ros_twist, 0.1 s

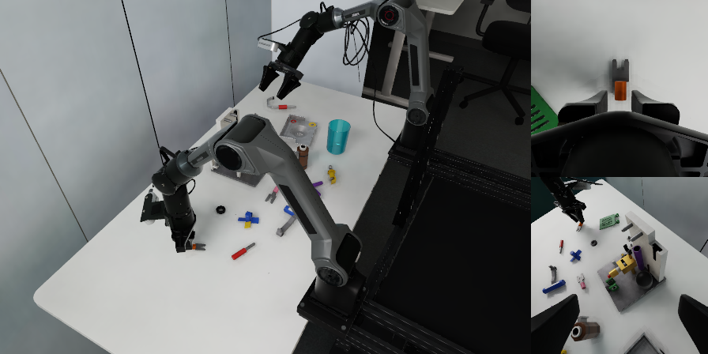R 416 -161 215, 20 71 -67, 85 -47 -24, 100. L 386 318 32, -3 -1 -100, -57 82 1, 27. Camera -106 758 851, 37 -63 -69, -86 -51 0

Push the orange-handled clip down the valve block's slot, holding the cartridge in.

right_twist: {linear: {x: 0.000, y: 0.000, z: 0.000}, angular: {x: 0.00, y: 0.00, z: 0.00}}
right_gripper: {position: 0.100}
left_twist: {linear: {x: 0.003, y: -0.005, z: -0.024}, angular: {x: 0.00, y: 0.00, z: 0.00}}
left_gripper: {position: 0.026}
